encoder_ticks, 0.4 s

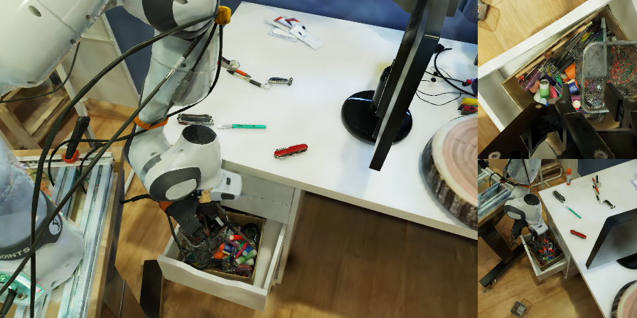R joints 39 62 -2 -138 9 196 -8, 284 169 -159, 0 -10 -99, -61 78 -8, 40. Camera 336 -319 749, 4 62 -78, 100 -6 0
2495,2753,2024,476,2153,4284,1963,40

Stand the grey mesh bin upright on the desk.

2495,2824,2026,532,2152,4310,1955,40
